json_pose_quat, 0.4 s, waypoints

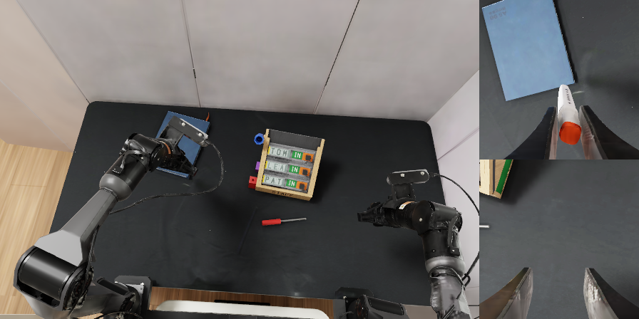R 234 -324 202, 33 6 -94, 17 -99 0, 40. L 348 199 220, 40 -6 -92, -45 -88 -14, 17. Camera -15 18 1012, 41 2 -91, 5 -100 1
{"right": {"position": [0.234, -0.324, 0.202], "rotation": [0.015, -0.982, -0.084, -0.170], "gripper": 0.040}, "left": {"position": [0.348, 0.199, 0.220], "rotation": [0.020, -0.948, 0.243, -0.204], "gripper": 0.017}}

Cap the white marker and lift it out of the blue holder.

{"left": {"position": [0.333, 0.284, 0.171], "rotation": [-0.004, -0.991, 0.036, -0.128], "gripper": 0.000}}
